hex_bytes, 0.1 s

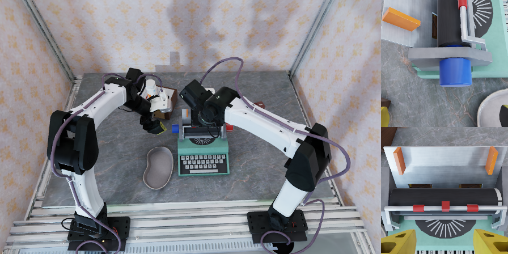R 58 664 479, -2 87 50, 100 0 4, 42. L -93 719 516, 65 76 3, 3 1 -100, 81. Camera 866, 1 83 56, 100 -1 0

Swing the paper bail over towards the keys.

8008008008008008008C07FD807820800800800251
